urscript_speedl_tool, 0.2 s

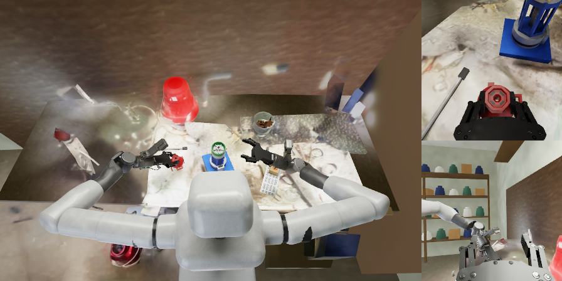R 135 818 457, -90 -42 14, 16 0 99, 68. L -189 1041 522, 72 59 36, 46 -2 -89, 36. Camera 1135, -1 86 52, 100 1 0

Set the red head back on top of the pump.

speedl(in_tool([0.000, 0.000, 0.000, 0.00, 0.00, 0.00]), a=5) # right
rq_move(15) # right
speedl(in_tool([0.231, 0.018, -0.095, 0.16, 0.04, -0.08]), a=5) # left
rq_move(255) # left
